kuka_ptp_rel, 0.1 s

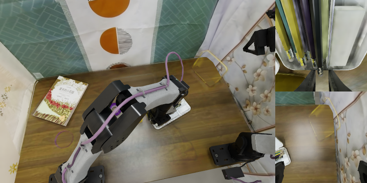R joints -13 75 92 -78 -5 -11, 283 -360 323, 48 -2 -87, -2 -100 1, 90. L joints -61 131 96 -70 -2 7, 183 -6 28, -10 24 -97, -93 -37 0, 16. Camera 3 86 665, 47 -7 -88, -16 -99 0

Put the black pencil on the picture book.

L: PTP_REL {A1 -0.12, A2 0.15, A3 0.23, A4 -0.27, A5 -0.11, A6 0.00}
L: GRIP(0.0)
